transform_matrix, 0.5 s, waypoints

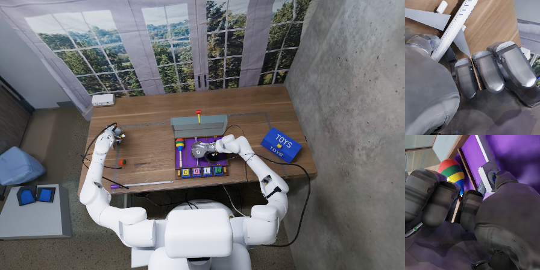R 539 23 48, 62 15 -77, 14 -99 -8, 7, tips -38 -159 236, -38 -172 237, -15 -141 140, 8 -146 132, 23 -149 128. L 619 562 32, -7 49 -87, 99 12 -1, 13, tips -57 150 228, -58 169 228, -27 144 136, -6 144 133, 13 147 129. Camera -112 -8 1353, 51 0 -86, 0 -100 0
right matrix: 0.769 0.139 0.624 0.539 0.058 -0.987 0.149 0.023 0.637 -0.078 -0.767 0.048; gripper: 0.007; thumb: -0.038 -0.159 0.236; index: -0.038 -0.172 0.237; middle: -0.015 -0.141 0.140; ring: 0.008 -0.146 0.132; little: 0.023 -0.149 0.128
left matrix: -0.099 0.993 -0.067 0.619 0.861 0.120 0.494 0.562 0.498 -0.009 -0.867 0.032; gripper: 0.013; thumb: -0.057 0.150 0.228; index: -0.058 0.169 0.228; middle: -0.027 0.144 0.136; ring: -0.006 0.144 0.133; little: 0.013 0.147 0.129

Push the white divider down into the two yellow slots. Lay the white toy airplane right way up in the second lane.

right matrix: 0.766 0.142 0.627 0.541 0.055 -0.986 0.155 0.000 0.640 -0.084 -0.764 0.090; gripper: 0.000; thumb: -0.038 -0.159 0.237
left matrix: 0.179 0.978 0.102 0.594 0.848 -0.207 0.488 0.487 0.498 -0.001 -0.867 0.068; gripper: 0.000
